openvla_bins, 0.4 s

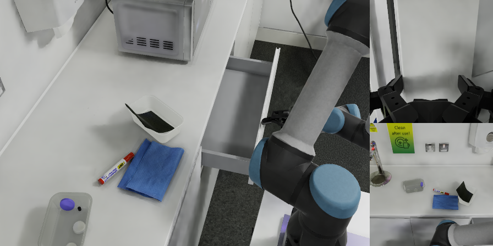R 293 28 1549, -84 18 52, 48 70 53, 85. Camera 1041, 0 -69 -72

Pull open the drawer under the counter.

128 111 110 124 134 125 255
